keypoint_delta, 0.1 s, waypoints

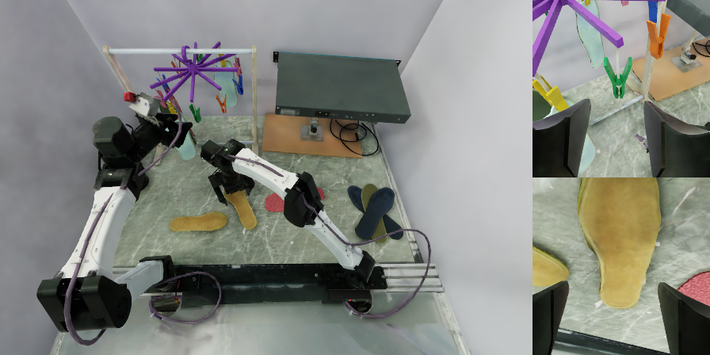R -93 794 402, -6 99 10, 87 1 49, 83. L -233 501 492, 50 0 87, 87 1 -50, 49. Camera 856, 2 85 52, 100 -2 0

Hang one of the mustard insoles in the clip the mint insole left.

R507501498508504485518501486 L500503499503502497496505502
